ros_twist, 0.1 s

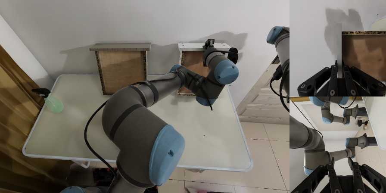R 361 -530 310, -86 50 5, -4 2 -100, 50. L 687 -237 303, 92 -1 -40, -40 2 -92, 15. Camera 5 -1 853, 57 8 -82, 5 -100 -7

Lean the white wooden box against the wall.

right_twist: {linear: {x: 0.000, y: 0.000, z: 0.000}, angular: {x: 0.00, y: 0.00, z: 0.00}}
right_gripper: {position: 0.050}
left_twist: {linear: {x: -0.003, y: -0.002, z: -0.008}, angular: {x: -0.03, y: 0.00, z: 0.03}}
left_gripper: {position: 0.050}
